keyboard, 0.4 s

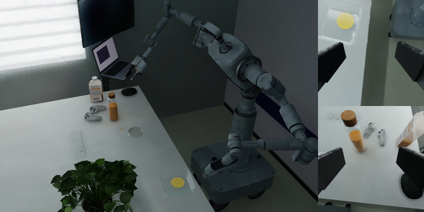R -220 1099 1972, -61 74 -30, -44 0 90, 88. L 282 1197 1118, -20 89 42, 90 -1 44, 88. Base. Head 0 39. Camera 1373, 0 56 83, 100 0 0

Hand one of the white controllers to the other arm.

R> x1 L> x1 B 19 -4 0.0
